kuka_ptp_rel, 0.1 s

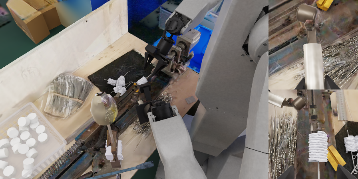R joints -18 -64 60 134 -45 -37 0, 333 -57 153, 30 64 -71, 90 -43 -1, 47. L joints -5 61 -43 -136 44 48 -14, 301 112 109, 38 -43 -82, -78 -63 -3, 22. Camera 199 542 893, 18 -54 -82, -95 -32 0

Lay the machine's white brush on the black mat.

R: PTP_REL {A1 -1.40, A2 1.50, A3 1.99, A4 -1.56, A5 0.14, A6 0.13, A7 -0.34}
R: GRIP(48.2)
L: PTP_REL {A1 4.30, A2 1.24, A3 -3.08, A4 0.26, A5 -4.66, A6 -0.25, A7 5.44}
L: GRIP(15.5)
